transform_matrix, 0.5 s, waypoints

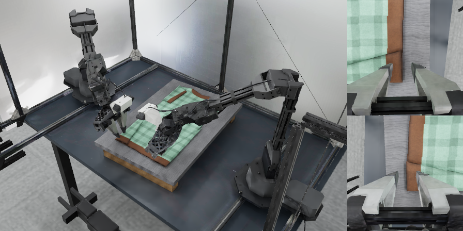R -197 -127 146, -4 42 -91, 100 10 0, 27. L -206 52 139, 5 -41 -91, -100 -8 -2, 28. Camera -827 -729 989, 60 50 -62, 64 -77 0
right matrix: -0.091 0.995 -0.040 -0.197 0.903 0.099 0.417 -0.127 0.419 0.002 -0.908 0.146; gripper: 0.027
left matrix: 0.068 -0.996 0.052 -0.206 -0.910 -0.084 -0.405 0.052 0.408 -0.020 -0.913 0.139; gripper: 0.028

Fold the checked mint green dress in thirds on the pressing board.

right matrix: -0.091 0.995 -0.036 -0.196 0.907 0.097 0.411 -0.128 0.412 0.005 -0.911 0.144; gripper: 0.028
left matrix: 0.073 -0.996 0.049 -0.206 -0.907 -0.087 -0.412 0.052 0.414 -0.015 -0.910 0.141
